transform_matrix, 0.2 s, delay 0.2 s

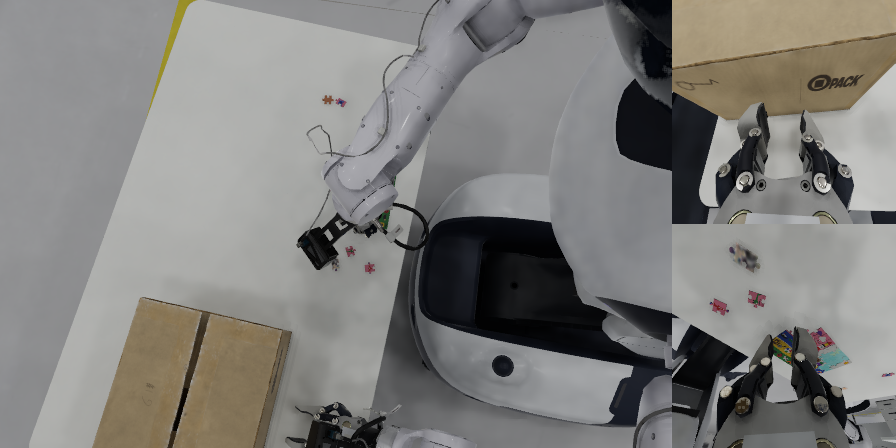R 306 -27 34, -4 1 -100, 70 -71 -4, 23. L 351 340 113, 92 -5 -38, -10 -99 -11, 41. Camera 310 204 968, 4 -23 -97, -99 -16 0
right matrix: 0.709 0.704 -0.042 0.306 0.705 -0.710 0.011 -0.027 -0.022 -0.037 -0.999 0.034; gripper: 0.023
left matrix: 0.372 -0.102 0.923 0.351 -0.139 -0.989 -0.054 0.340 0.918 -0.108 -0.382 0.113; gripper: 0.041

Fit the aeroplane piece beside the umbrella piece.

right matrix: 0.059 0.998 -0.024 0.282 0.998 -0.059 -0.014 0.025 -0.016 -0.024 -1.000 0.035; gripper: 0.024
left matrix: 0.371 -0.103 0.923 0.351 -0.139 -0.989 -0.054 0.340 0.918 -0.108 -0.381 0.113; gripper: 0.042
